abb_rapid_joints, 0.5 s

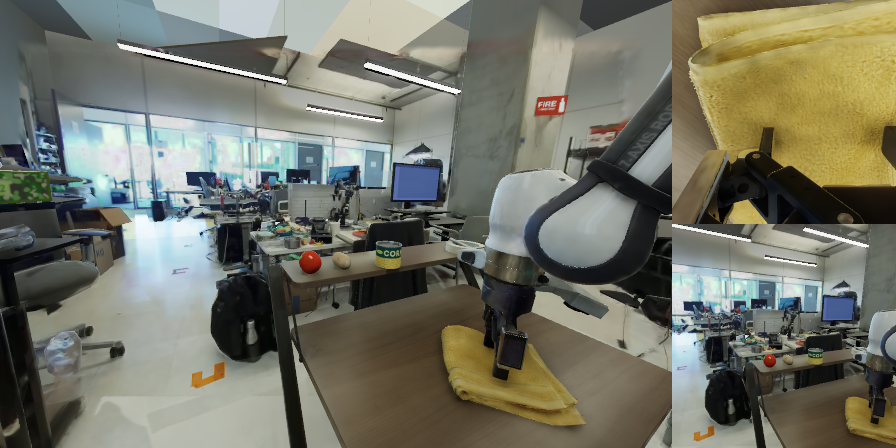R joints 0 48 3 -110 -9 159 -33, 598 38 19, 1 0 -100, -69 72 -1, 80. Camera 364 476 340, 90 -40 -18, -40 -92 3
MoveAbsJ [-0.4,48.0,3.0,-110.4,-9.5,159.4,-33.1], vmax, fine, tool0;
g_MoveTo 80.0;

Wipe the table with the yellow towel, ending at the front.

MoveAbsJ [18.1,48.1,-0.1,-112.4,-3.1,160.8,-4.3], vmax, fine, tool0;
g_MoveTo 80.4;
